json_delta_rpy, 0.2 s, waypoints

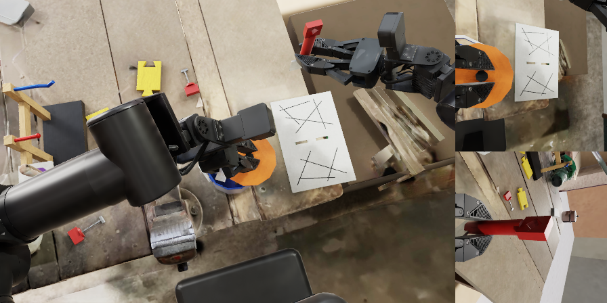R 553 -245 160, 58 69 -42, 76 -65 0, 21. L 370 -77 140, -4 -50 -87, -100 7 0, 19. Camera 206 16 890, 24 -6 -97, -26 -97 0

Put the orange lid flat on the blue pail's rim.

{"right": {"position": {"x": -0.6, "y": -0.6, "z": -1.0}, "rotation": {"roll": 0.0, "pitch": 0.0, "yaw": 0.4}, "grip": 0.00}, "left": {"position": {"x": 5.2, "y": 27.4, "z": -12.3}, "rotation": {"roll": -0.1, "pitch": 0.0, "yaw": 0.4}, "grip": 0.00}}
